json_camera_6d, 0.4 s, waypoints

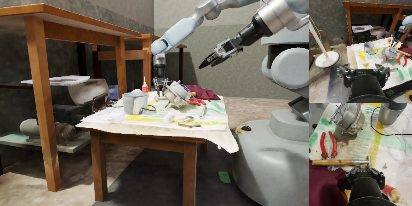R 38 -31 1203, 3 99 -14, -100 2 -7, 18. L 153 -107 634, -66 49 57, 55 -20 81, 104. Camera 230, -1 -98 -20
{"right": {"position": [0.038, -0.031, 1.203], "rotation": [0.062, -0.146, -0.987, -0.998, 0.024, -0.066], "gripper": 0.018}, "left": {"position": [0.153, -0.107, 0.634], "rotation": [-0.512, -0.848, 0.138, 0.553, -0.203, 0.808], "gripper": 0.104}}

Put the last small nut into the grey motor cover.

{"right": {"position": [0.038, -0.030, 1.203], "rotation": [0.063, -0.147, -0.987, -0.998, 0.017, -0.066], "gripper": 0.000}, "left": {"position": [0.153, -0.107, 0.634], "rotation": [-0.512, -0.848, 0.138, 0.553, -0.203, 0.808], "gripper": 0.104}}
